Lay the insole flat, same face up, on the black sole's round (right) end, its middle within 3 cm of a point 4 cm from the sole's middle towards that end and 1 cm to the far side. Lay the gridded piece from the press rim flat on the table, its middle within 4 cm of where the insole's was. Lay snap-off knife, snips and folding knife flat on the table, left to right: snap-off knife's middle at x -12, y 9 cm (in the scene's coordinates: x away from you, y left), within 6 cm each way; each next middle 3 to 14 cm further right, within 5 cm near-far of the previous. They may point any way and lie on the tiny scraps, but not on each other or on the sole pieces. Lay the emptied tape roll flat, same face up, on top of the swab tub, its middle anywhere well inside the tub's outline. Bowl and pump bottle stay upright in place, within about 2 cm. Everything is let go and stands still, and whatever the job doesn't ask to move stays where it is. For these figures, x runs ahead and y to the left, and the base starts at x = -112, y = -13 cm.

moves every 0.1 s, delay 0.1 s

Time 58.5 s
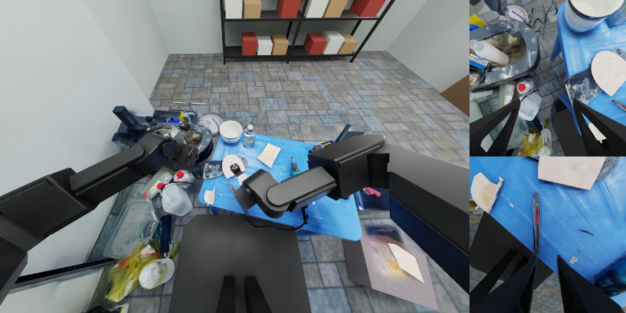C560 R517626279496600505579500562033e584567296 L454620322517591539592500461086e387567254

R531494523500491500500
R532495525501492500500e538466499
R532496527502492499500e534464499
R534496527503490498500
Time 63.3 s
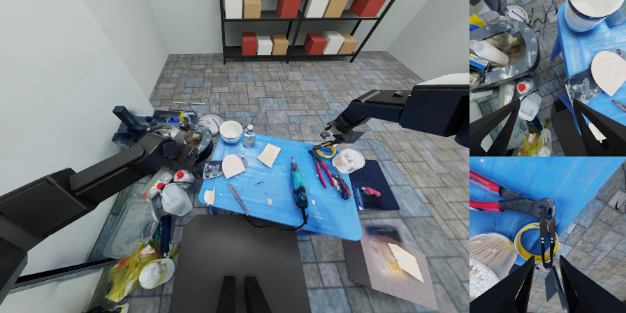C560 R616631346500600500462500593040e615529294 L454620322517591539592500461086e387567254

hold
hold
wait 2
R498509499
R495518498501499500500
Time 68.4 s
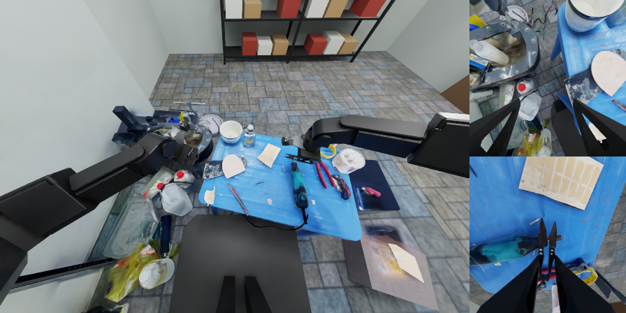C560 R571625318502600502528497596024e628540280 L454620322517591539592500461086e387567254

R462500475499508503500
R461500473499509503500
R463500473498509502500
R462500473498508503500
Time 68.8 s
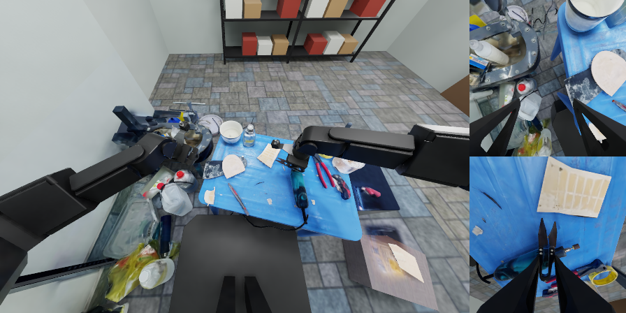C560 R560625311503600502544497590024e625546280 L454620322517591539592500461086e387567254

R463499475499509503500
R465499474499509502500
R464499475499508502500e478517513
R463499475499508502500e474515516
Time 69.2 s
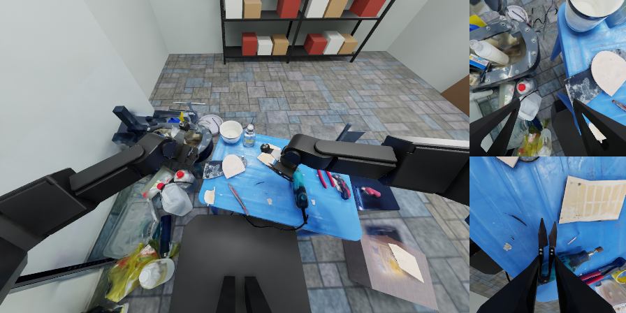C560 R547625302501600501560498580024e618555282 L454620322517591539592500461086e387567254

R466501473499508500500
R466500474499508501500
R466503470497508502500e466516515
R468508470498510501500e462515516
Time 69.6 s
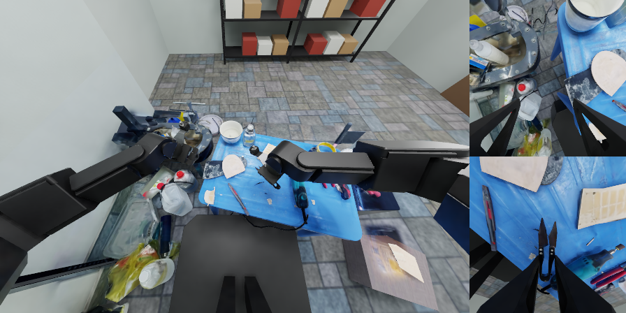C560 R536623297501600503571498570024e609560287 L454620322517591539592500461086e387567254

R469509474498510500500
R475517482499505501500
R485527483
R497526488498500498500e487506503
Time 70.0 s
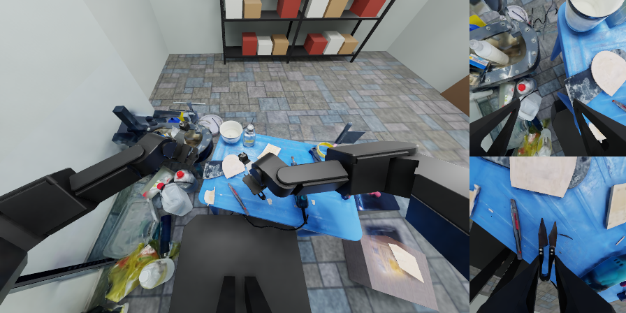C560 R522627288498600501580501560024e595567292 L454620322517591539592500461086e387567254

R501522496e490499506
R500516500
R501516501
R502515498
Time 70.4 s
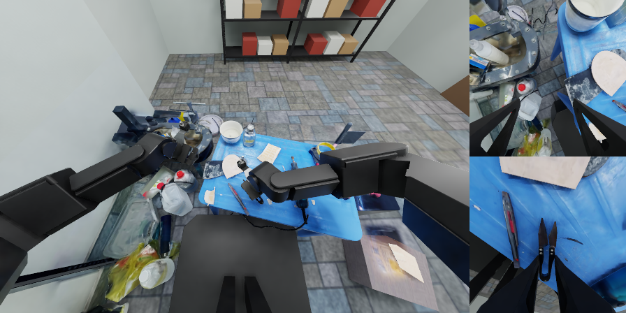C560 R522635287499600501580500560024e592569292 L454620322517591539592500461086e387567254

R501514495
R501513495e495503500
R500509496e495500502
R501508496
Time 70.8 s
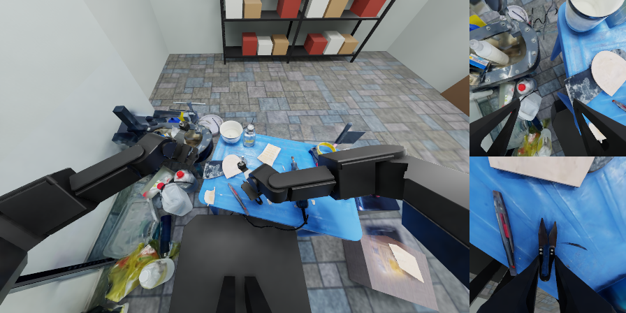C560 R522639286499600501580501560024e592570291 L454620322517591539592500461086e387567254

R500508500
R501510499
R501509497
R500506497499500499518
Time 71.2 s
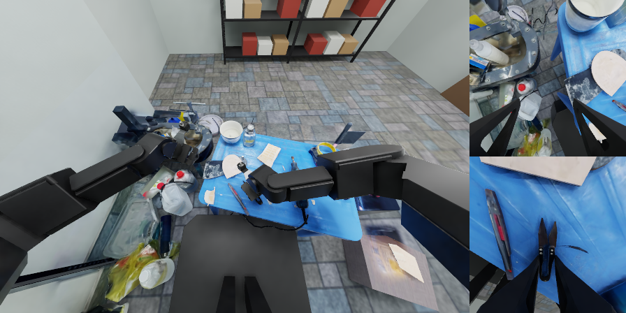C560 R522640287499600502580500560024e592570291 L454620322517591539592500461086e387567254

R500504495498500499518
R500504494498500499512
R500504495
R500504495
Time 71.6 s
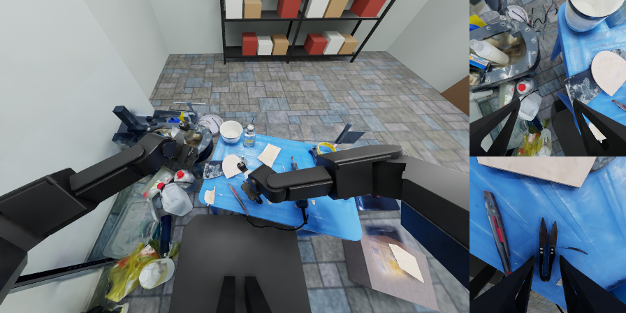C560 R522641288499600502580499560040e591571291 L454620322517591539592500461086e387567254

R500504495
R501503496
R501501498
hold
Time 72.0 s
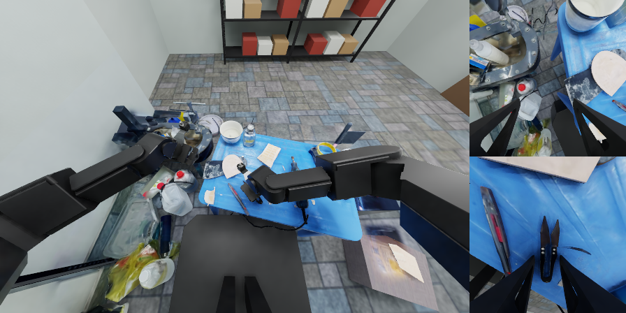C560 R522642287500600501580500560041e591571291 L454620322517591539592500461086e387567254

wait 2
R501486499
R501472499
R503462501502499502500
R509460506503499502500
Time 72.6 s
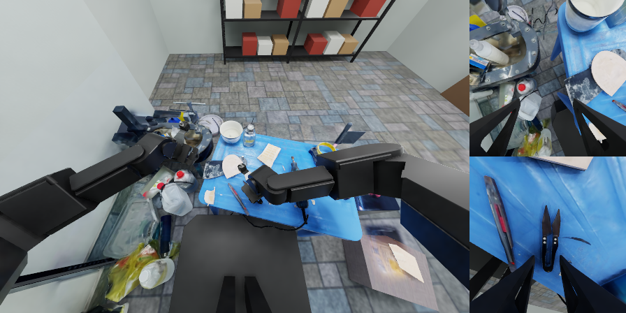C560 R523637284502600498581500559041e592569292 L454620322517591539592500461086e387567254

R521469502504503502500
R529475502506508502500
R534484499505509501500e531484492
R534489499505508502500e533487487
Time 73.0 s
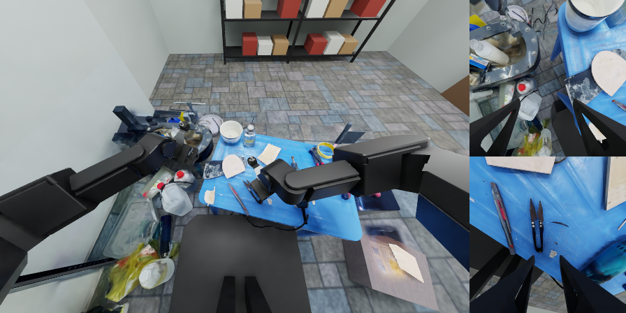C560 R530627285501600501584499554041e598563293 L454620322517591539592500461086e387567254

R537493498504508501500
R538495499504510501500
R536496497504510502500
R534495500505510502500
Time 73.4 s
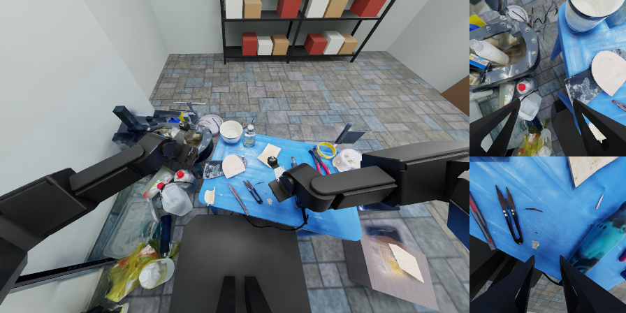C560 R546626283501600507591496542041e613559285 L454620322517591539592500461086e387567254

R535495501505510502500
R535495501505509502500e536494460
R537494500505510501500e535492458
R537495501506511501500
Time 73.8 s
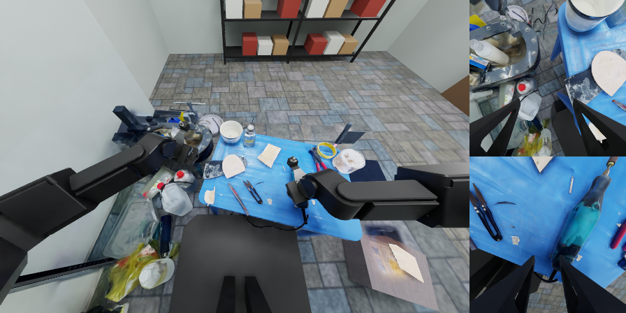C560 R560626282500599512596496529041e626557271 L454620322517591539592500461086e387567254

R536494502505510501500
R537495500504510501500
R538494502506510500500
R538495501505510500500
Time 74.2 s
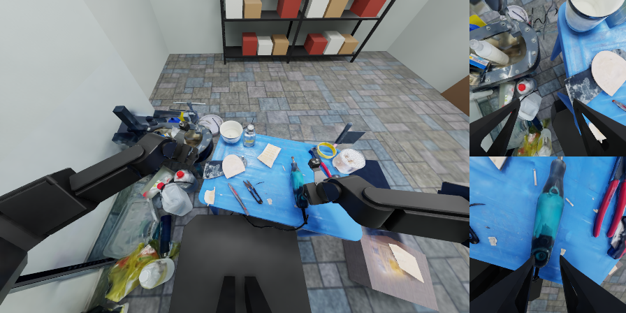C560 R574626282501598518599496516041e637552256 L454620322517591539592500461086e387567254

R537494501505510501500
R540494503506510499500
R542495503505510499500
R542496503505510499500
